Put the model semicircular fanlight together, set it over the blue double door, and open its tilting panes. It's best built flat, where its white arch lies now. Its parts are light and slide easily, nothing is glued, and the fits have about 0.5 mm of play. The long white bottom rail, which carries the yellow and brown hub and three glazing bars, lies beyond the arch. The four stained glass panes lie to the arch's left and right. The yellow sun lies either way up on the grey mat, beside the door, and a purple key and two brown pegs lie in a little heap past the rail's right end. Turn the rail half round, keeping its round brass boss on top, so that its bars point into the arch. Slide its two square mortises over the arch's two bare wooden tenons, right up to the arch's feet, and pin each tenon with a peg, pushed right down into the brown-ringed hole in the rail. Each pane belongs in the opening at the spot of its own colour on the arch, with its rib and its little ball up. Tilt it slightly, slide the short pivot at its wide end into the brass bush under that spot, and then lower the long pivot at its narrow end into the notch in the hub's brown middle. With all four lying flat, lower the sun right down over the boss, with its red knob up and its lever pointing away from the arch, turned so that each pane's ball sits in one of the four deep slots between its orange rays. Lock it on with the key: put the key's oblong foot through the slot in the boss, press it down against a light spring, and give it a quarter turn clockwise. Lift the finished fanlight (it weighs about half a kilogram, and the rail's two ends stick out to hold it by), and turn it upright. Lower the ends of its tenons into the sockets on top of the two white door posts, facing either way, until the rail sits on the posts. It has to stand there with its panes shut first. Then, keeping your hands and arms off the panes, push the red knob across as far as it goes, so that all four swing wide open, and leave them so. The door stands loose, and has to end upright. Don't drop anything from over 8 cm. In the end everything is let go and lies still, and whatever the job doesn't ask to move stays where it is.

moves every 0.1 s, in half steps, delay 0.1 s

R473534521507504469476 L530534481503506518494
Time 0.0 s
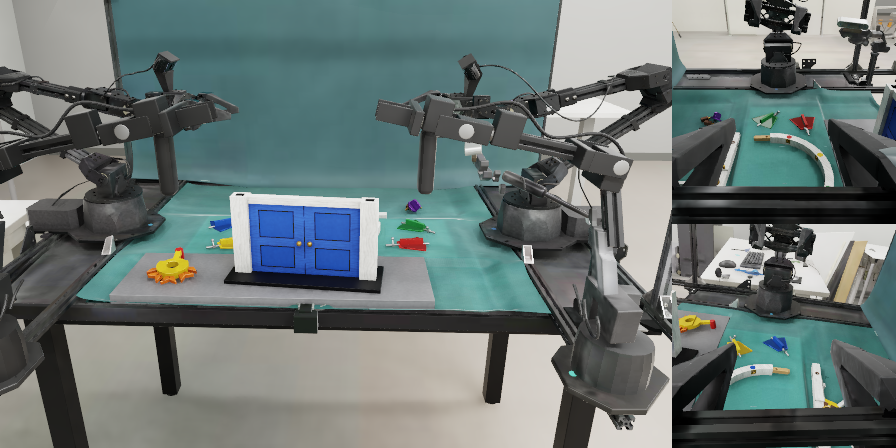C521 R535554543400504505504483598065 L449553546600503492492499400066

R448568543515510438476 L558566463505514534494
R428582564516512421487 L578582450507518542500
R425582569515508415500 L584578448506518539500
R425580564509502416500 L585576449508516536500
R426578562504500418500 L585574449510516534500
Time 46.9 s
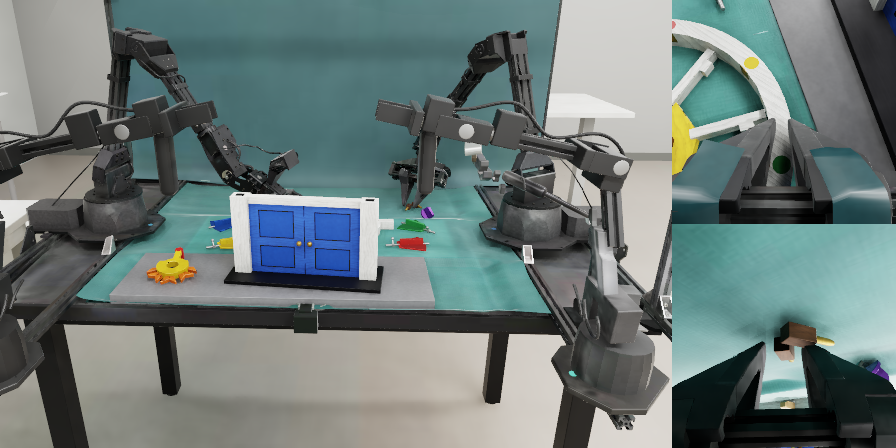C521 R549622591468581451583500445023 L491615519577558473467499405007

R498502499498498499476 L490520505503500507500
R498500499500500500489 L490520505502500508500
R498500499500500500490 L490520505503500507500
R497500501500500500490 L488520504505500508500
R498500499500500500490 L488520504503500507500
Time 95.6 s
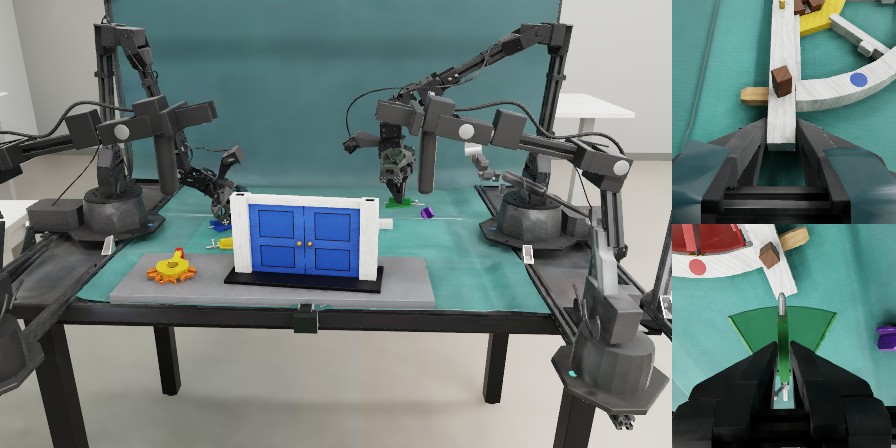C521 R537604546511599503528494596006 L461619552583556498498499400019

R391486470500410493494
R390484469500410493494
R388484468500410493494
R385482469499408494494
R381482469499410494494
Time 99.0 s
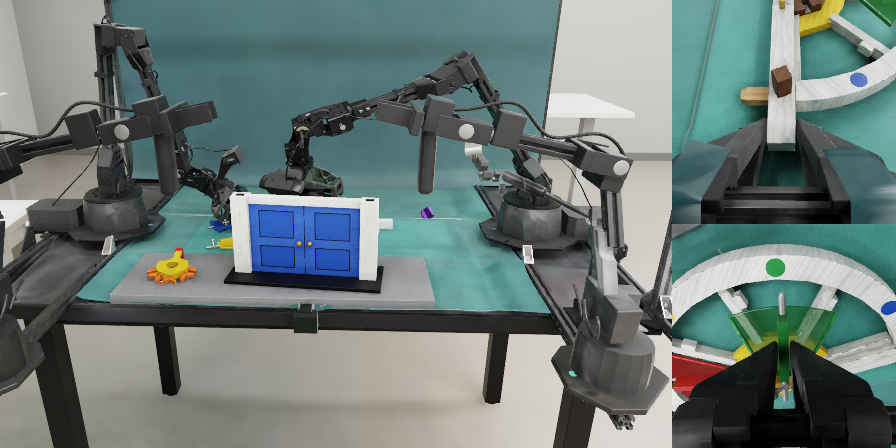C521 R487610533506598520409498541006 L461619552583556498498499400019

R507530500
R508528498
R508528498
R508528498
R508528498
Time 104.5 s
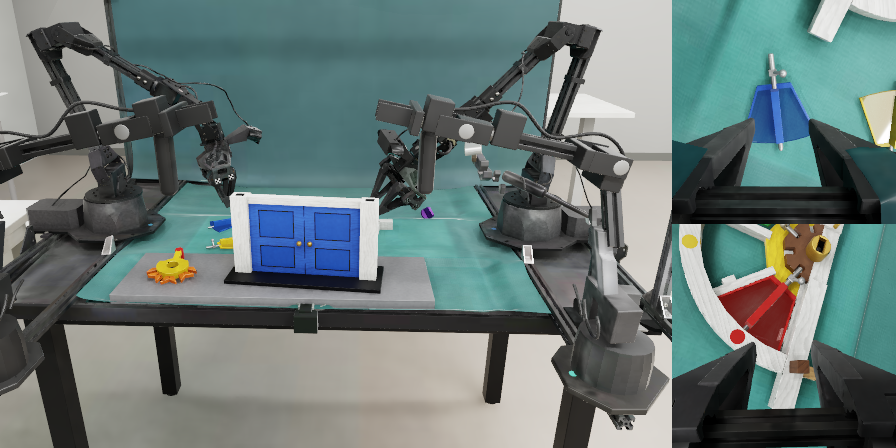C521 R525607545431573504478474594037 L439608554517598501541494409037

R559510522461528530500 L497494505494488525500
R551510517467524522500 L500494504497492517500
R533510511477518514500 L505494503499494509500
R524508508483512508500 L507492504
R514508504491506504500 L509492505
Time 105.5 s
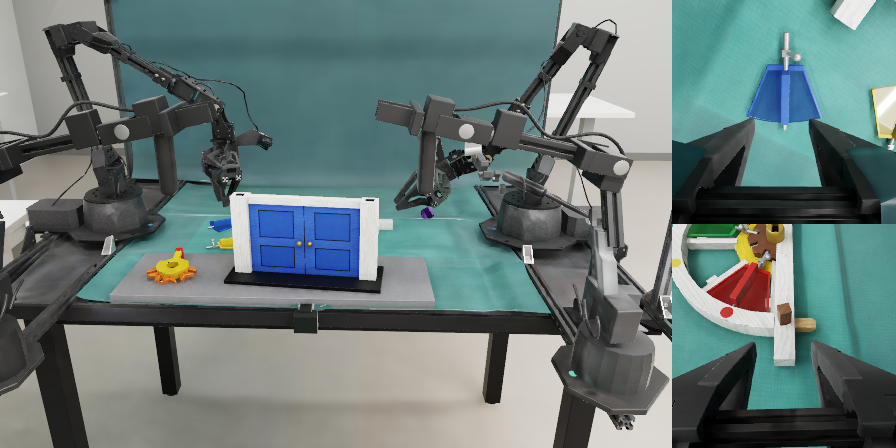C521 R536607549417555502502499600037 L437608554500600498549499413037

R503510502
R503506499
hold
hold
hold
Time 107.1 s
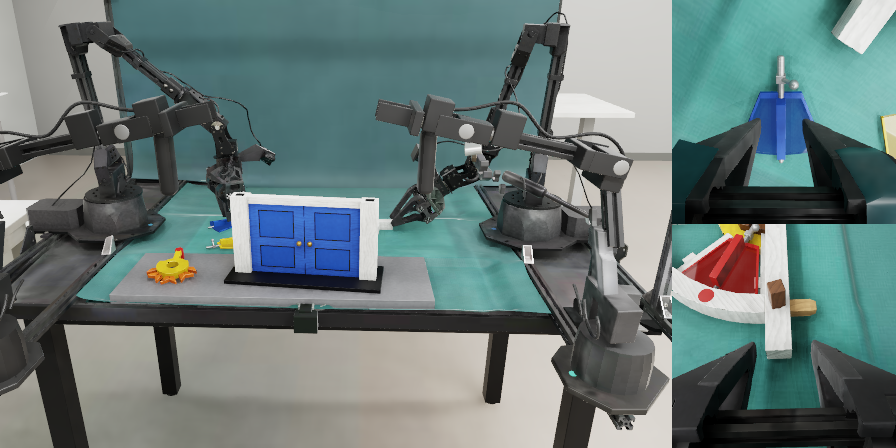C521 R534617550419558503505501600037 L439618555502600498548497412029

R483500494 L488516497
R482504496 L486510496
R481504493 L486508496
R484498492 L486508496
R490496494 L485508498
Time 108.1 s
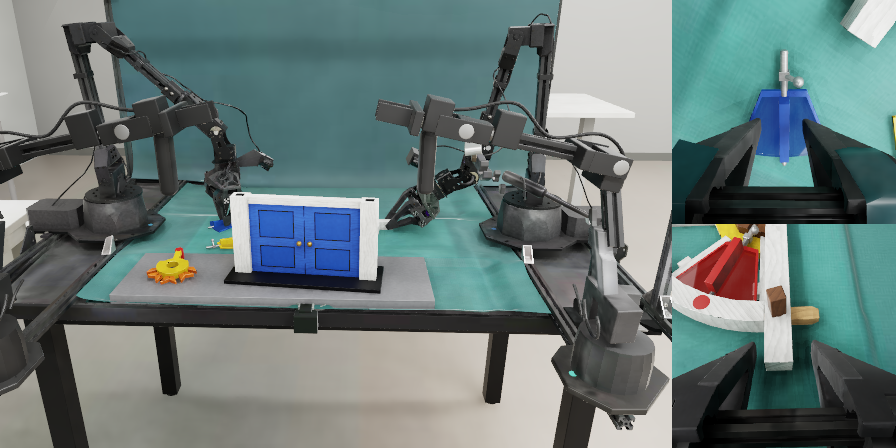C521 R531619550418557503504500600037 L437620554501600498547498412029

R497498498
hold
hold
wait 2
R500498500499502502474 L500500500500502500471
R500498500499502502474 L500500500500502500471
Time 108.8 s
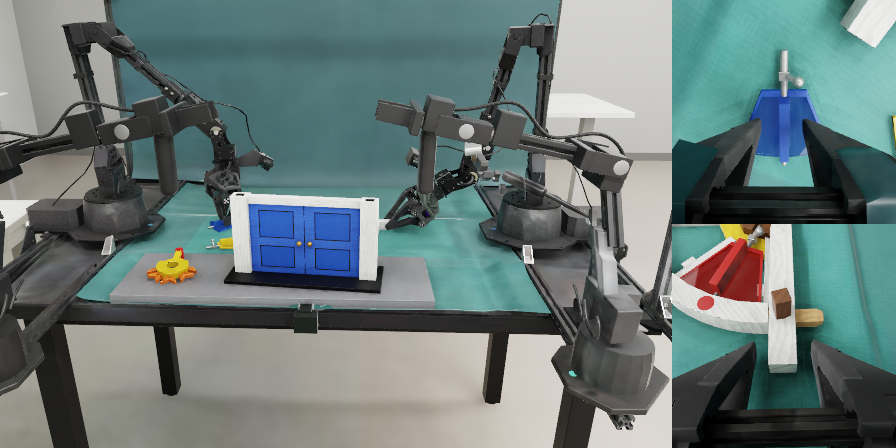C521 R531619550418557503503500600026 L437620554501600498547498412014

R500500500500500500485 L500500500500500500486
R502500501500500500494 L500500500500500500495
R502500501498500499494 L500500500500500500495
R502500501498500499494 L500500500500500500495
R502500501500500500504
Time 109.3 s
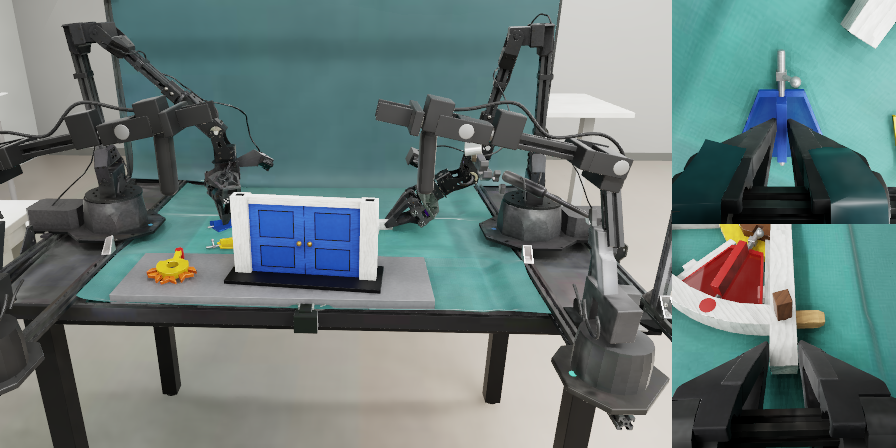C521 R531619549418557502503500600018 L437620554501600498547498412006

hold
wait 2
L500474500
L502448501
L509414501
L519392500
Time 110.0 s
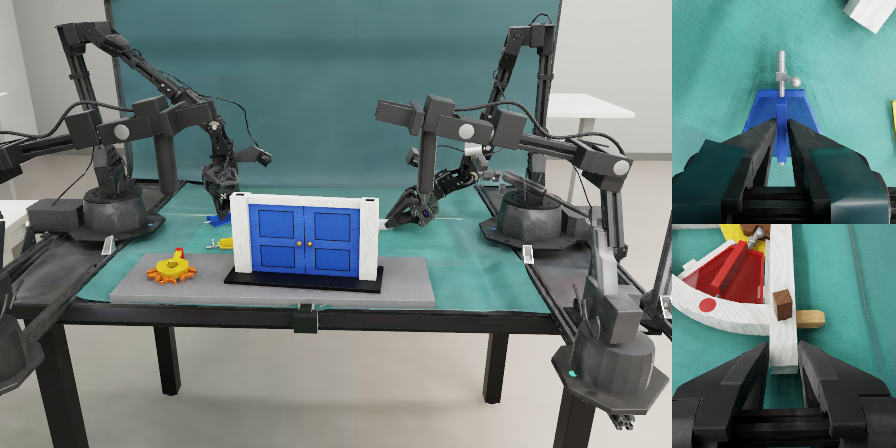C521 R531619549418557502503500600018 L436616554499600498547498412006

L561420488503506492495
L599454477506512490495
L623480468508514486495
L629486467508514486495
L632486469508510484495
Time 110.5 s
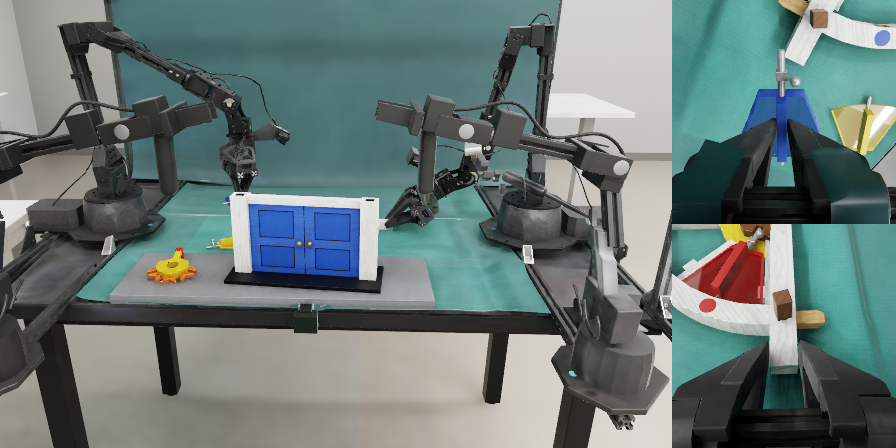C521 R531619549418557502503500600018 L451604550504600501541499409006

L632486469507508481495
L630486468506506478495
L633484467506506478495
L594502478503504483495
L557520488503502488495
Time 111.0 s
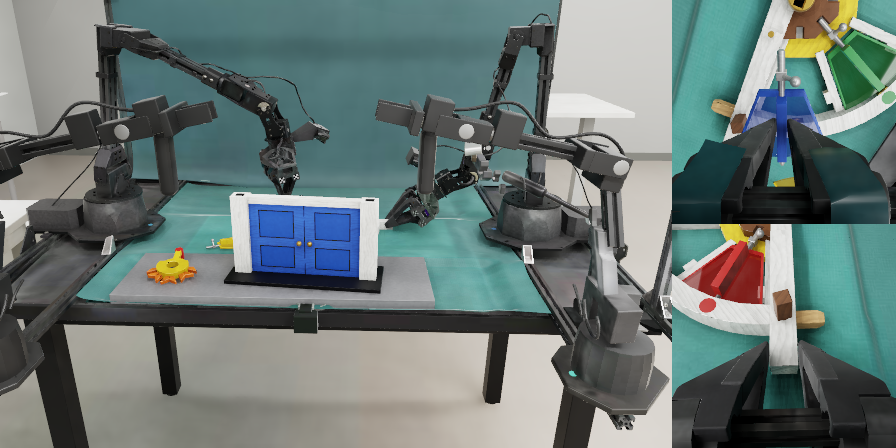C521 R531619549418557502503500600018 L478605543515599505535499406006

L531526496501500491495
L520524498500498493495
L513516498
L506512501
L503504502
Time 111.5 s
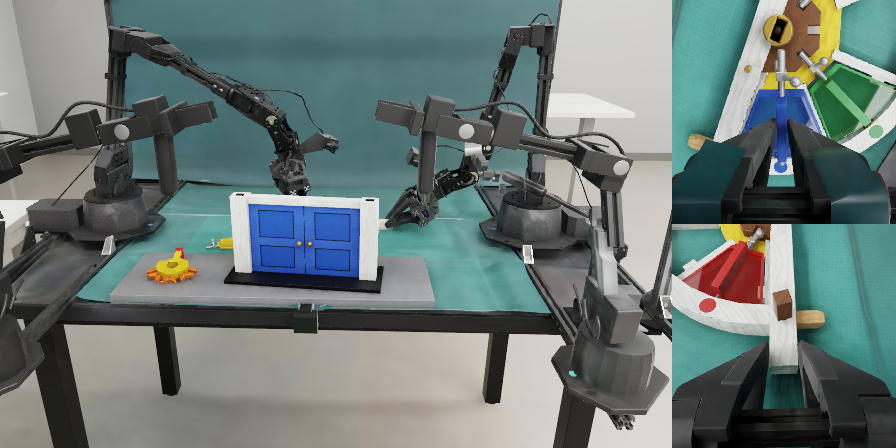C521 R531619549418557502503500600018 L481610542519598505535498406006

hold
L503496499
L504496500
L504496500
L502496501
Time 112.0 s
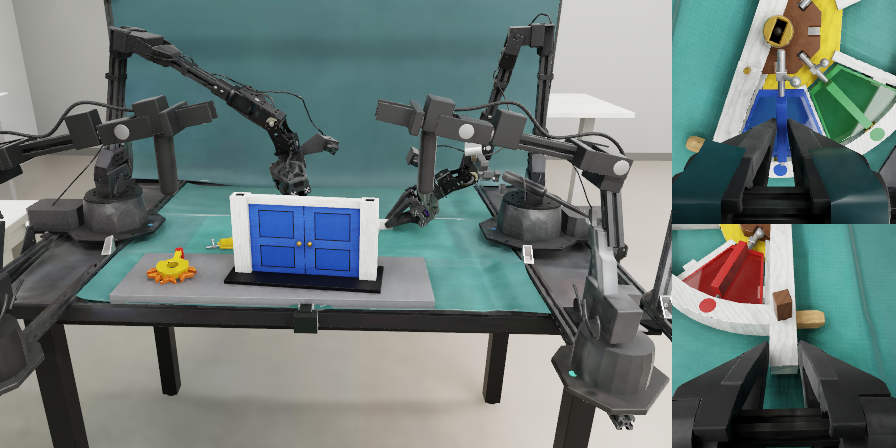C521 R531619549418557502503500600018 L481611542519598505535498406006

L502496501
hold
L503506499
L501512498499500502495
L500512500
L499514497
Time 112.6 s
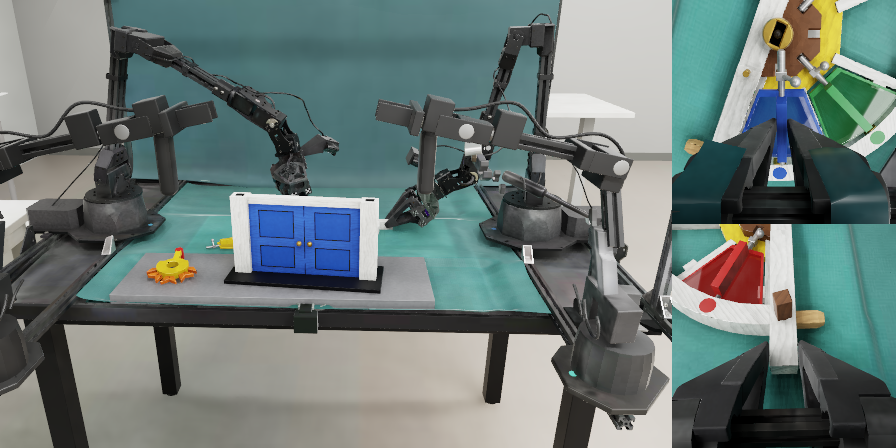C521 R531619549418557502503500600018 L482612542519598505536498407006

L501516498
L501512498
R500500500500500500490 L497512501
R500502500500500500504 L496514500
L496512500
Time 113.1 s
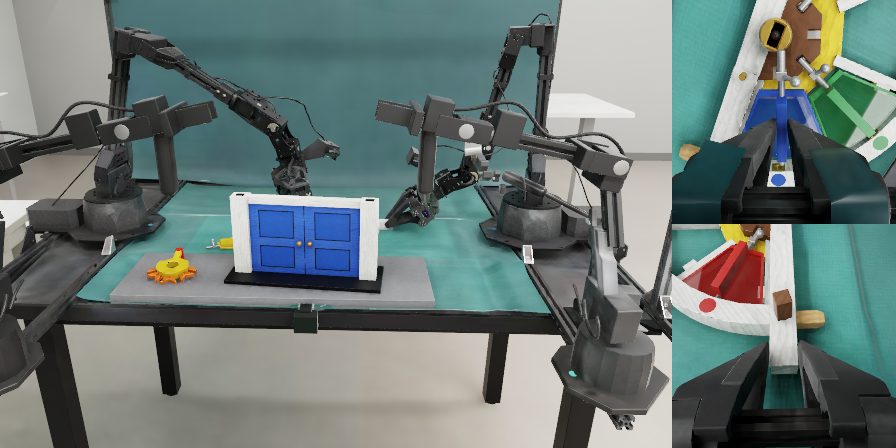C521 R531619549418557502503500600018 L482614542519598505535498406006

L494510501501502503495
L494506501
L496504502
L497504501
hold
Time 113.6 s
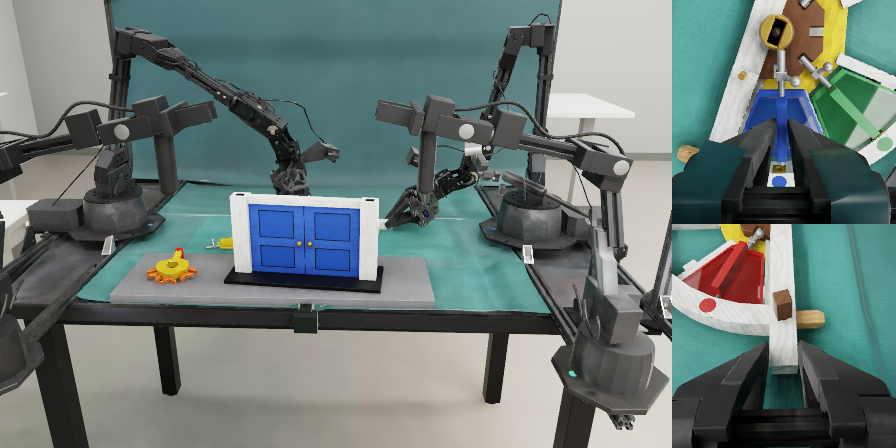C521 R531619550418557502503500600018 L481615542518598505535498406006

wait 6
L499500502
L497500501
hold
hold
hold
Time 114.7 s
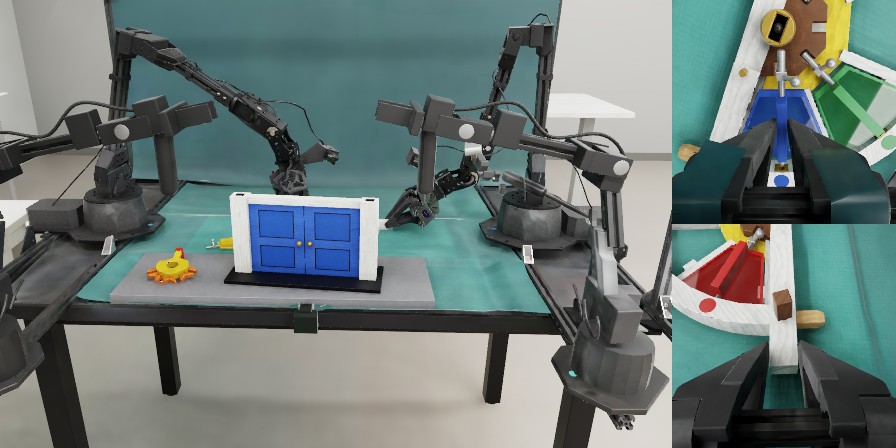C521 R531619550418557502503500600018 L481616542517598505535499406006

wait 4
L499500502499498502509
L497500501
L494500499498498503500
L490500496499498506500
L489502495499500506500
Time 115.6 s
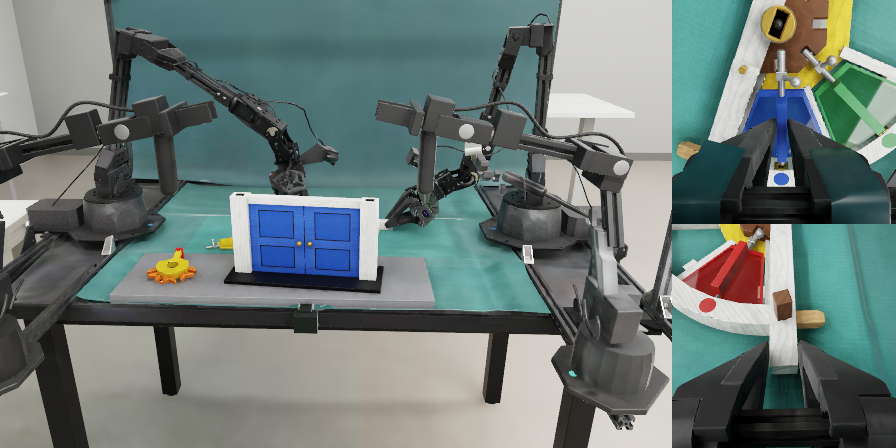C521 R531619550418557502503500600018 L480616542516599505535499406007

L487502494496500507500
L487504494496500507500
L485506493497500508500
L490506496
L493510496
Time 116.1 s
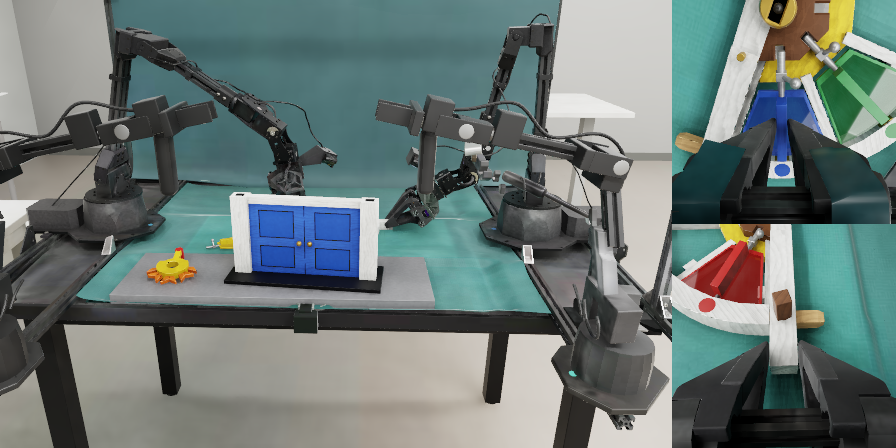C521 R531619550418557502503500600018 L478617541513599503535499406007

L494512499
L494516499
L492516497
L492514497
L493512500
L494510499
L494510499
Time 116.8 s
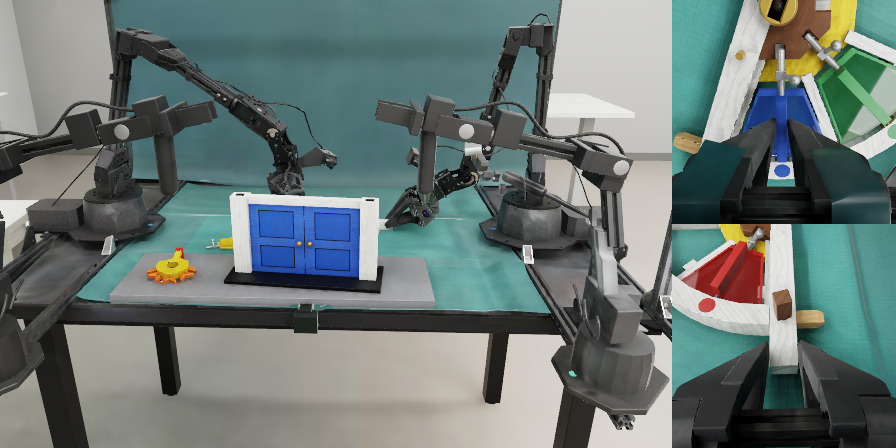C521 R531619550418557502503500600018 L478618541512599503535499406007

L496508500
L496508500
L496506500
L496504500
L497504498
hold
L497502498
L498500499499500502521
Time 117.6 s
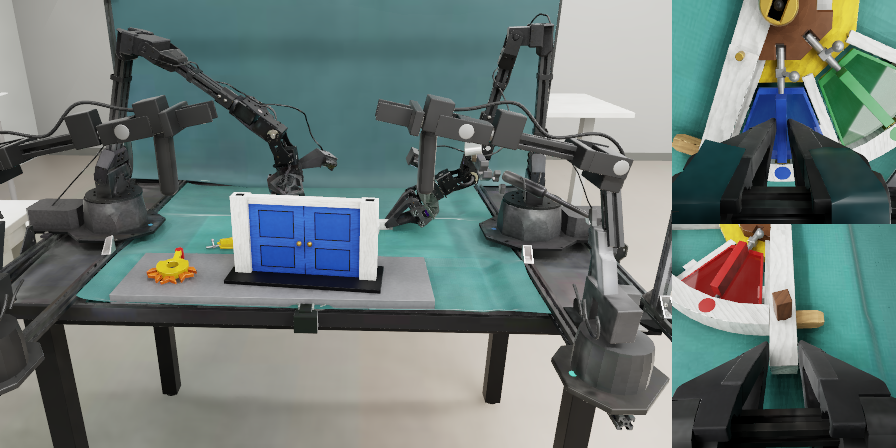C521 R531619550418557502503500600018 L478618541512599503535499406007

L500500500500500500521
L503500499500500500513
hold
L503470499
L506438499
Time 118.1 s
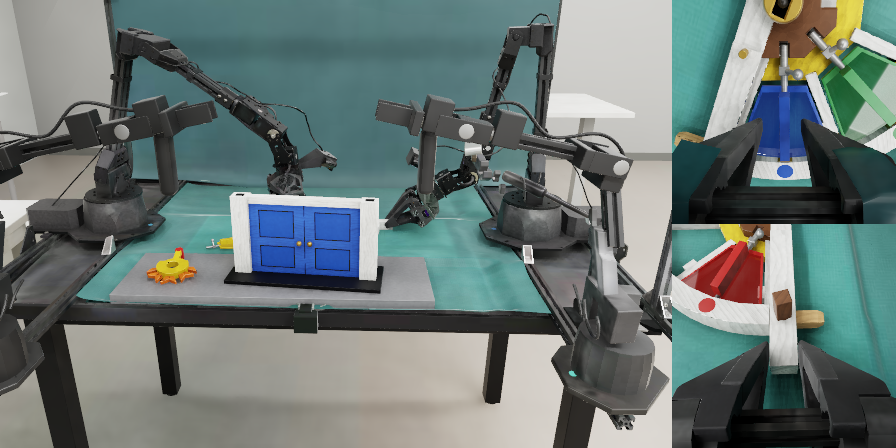C521 R531619550418557502503500600018 L477618542510599503536499407027

L485424486498500499500
L472414473496496495500
L437440457495494497500
L406470447493492503500
L400488445495494504500
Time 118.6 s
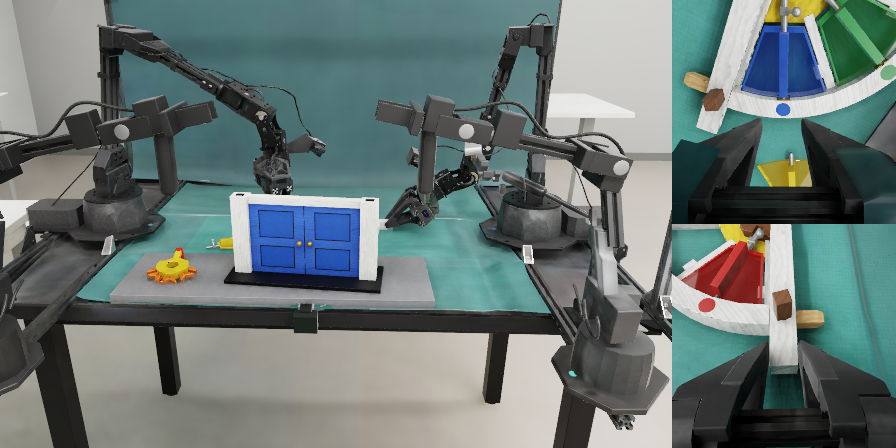C521 R531619550418557502503500600018 L467608537505600502538500408027

L405494448495494504500
L424494460496496502500
L438496467496498502500
L460494478
L476494485
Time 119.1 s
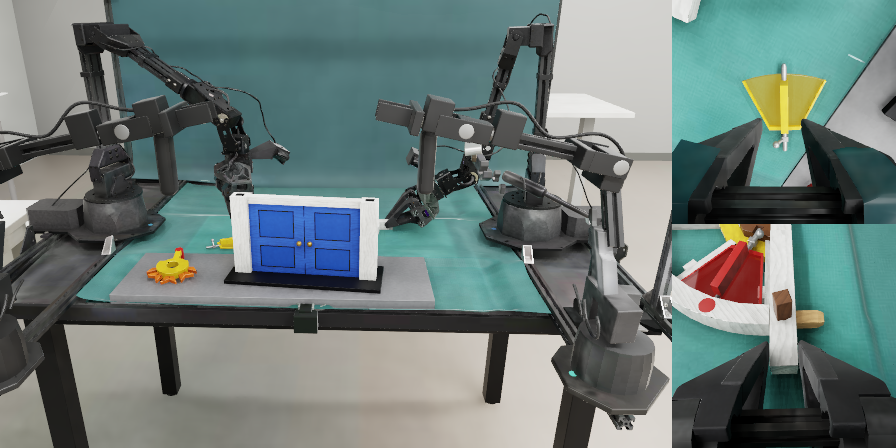C521 R531619550418557502503500600018 L448609527500600499541499409027

L490494494
L499494497
L504492498
L506492499
L506492499
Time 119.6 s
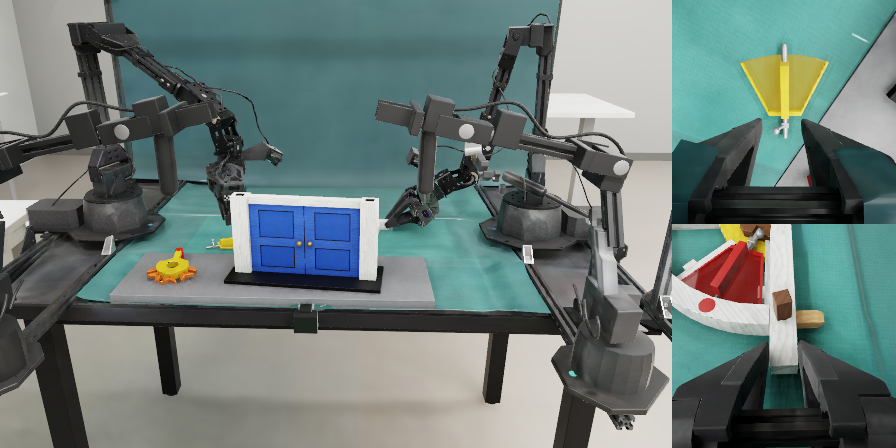C521 R531619550418557502503500600018 L445609526499600499541499409027

L506494499
L506496499
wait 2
L503518499
L504534500
L501542503
